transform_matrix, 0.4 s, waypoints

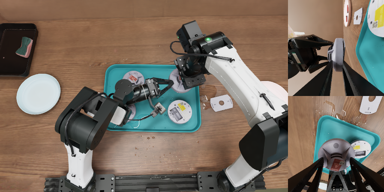R 358 -113 152, 10 8 -99, -95 -29 -12, 62. L 345 -62 128, 30 -95 -1, 13 5 -99, 22. Camera 63 35 809, 33 0 -94, -3 -100 -1
right matrix: 0.293 -0.950 0.105 0.358 -0.955 -0.287 0.075 -0.113 -0.041 -0.122 -0.992 0.152; gripper: 0.062
left matrix: -0.944 0.126 0.304 0.345 -0.300 0.049 -0.953 -0.062 -0.135 -0.991 -0.009 0.128; gripper: 0.022

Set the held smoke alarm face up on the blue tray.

right matrix: 0.290 -0.949 0.122 0.357 -0.956 -0.282 0.082 -0.111 -0.043 -0.140 -0.989 0.156; gripper: 0.022
left gripper: 0.000
